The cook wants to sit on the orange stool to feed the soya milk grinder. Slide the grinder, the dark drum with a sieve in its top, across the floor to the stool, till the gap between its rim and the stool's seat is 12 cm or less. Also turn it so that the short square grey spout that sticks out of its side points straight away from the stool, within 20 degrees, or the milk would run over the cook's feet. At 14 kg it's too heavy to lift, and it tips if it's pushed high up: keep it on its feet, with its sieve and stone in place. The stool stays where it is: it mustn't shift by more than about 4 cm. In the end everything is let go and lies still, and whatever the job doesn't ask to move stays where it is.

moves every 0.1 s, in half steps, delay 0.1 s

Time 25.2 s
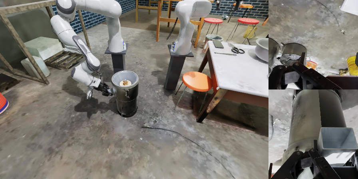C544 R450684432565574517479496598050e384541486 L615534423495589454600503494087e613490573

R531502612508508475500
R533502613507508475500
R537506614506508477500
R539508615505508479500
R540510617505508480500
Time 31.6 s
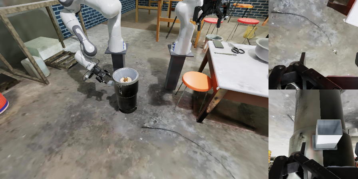C544 R442671460573565480528498596087e375533532 L586555407518597484598482505087e604465532

R440446496502476505500 L370600508512462489500
R437450491503476503500 L370600510504464495500
R437456480503476503500 L368600516499466497500
R438462472503476503500 L363598516494466500500
R444470460504476501500 L360598519491466501500
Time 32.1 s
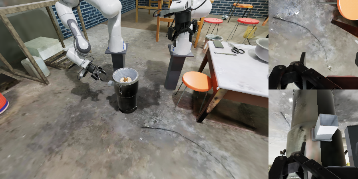C544 R433663459574567493513496599087e377524528 L562574412525597493594478526087e598463513

R449476451504476501500 L355598522491468501500
R455482440504478501500 L352598525492468504500
R459488435504478499500 L349600526492468504500
R467492431503478497500 L346598529492466506500
R470496426503480497500 L343598531492466506500
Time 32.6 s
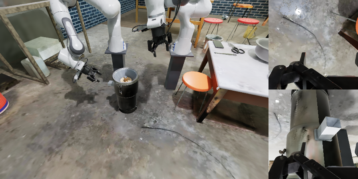C544 R426661452572569509495492600087e378522518 L536592419526596492586480546087e593466495

R479502421502482494500 L342598534492466506500
R486508417501482492500 L340596536494466506500
R493514417501484490500 L338594539494466504500
R497518416502484488500 L343592539492466504500
R499520417500484487500 L347590540491466501500
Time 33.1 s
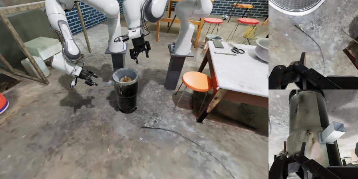C544 R423663442569569523480488597087e379526504 L508608430523597493575487564087e581476476

R501522418500482487500 L348588541492466499500
R503524423500484487500 L348586543490466499500
R504526427498484487500 L346584542490466499500
R503528436498484487500 L345582544488466498500
R503530442496484488500 L345580546488466498500
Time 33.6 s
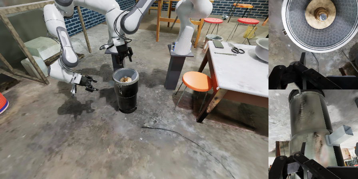C544 R425666432567566534468484593087e382534491 L481623442523597495560490579087e563492469

R505530449496488488500 L345580546488468498500
R505530455495490490500 L344582548488468498500
R504528463495494490500 L348586549488466498500
R504526470492496491500 L351592552488466498500e382664572
R504522476492498491500 L375598544490468499500e398662575
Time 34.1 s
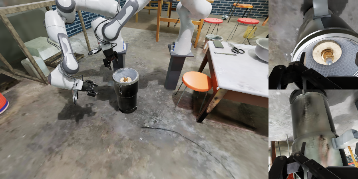C544 R428671426566564539463483591087e385541484 L455637455523597494543496590087e544512474

R504520482492498491500 L397600536492472499500
R503516484492498491500 L433590517494480500500
R503514486492498491500e506514489 L460576501496484499500
R499510485492498493500e505510491 L479548488496490499500e478566526
R498506482492500493500 L486524485498492499500e486540523
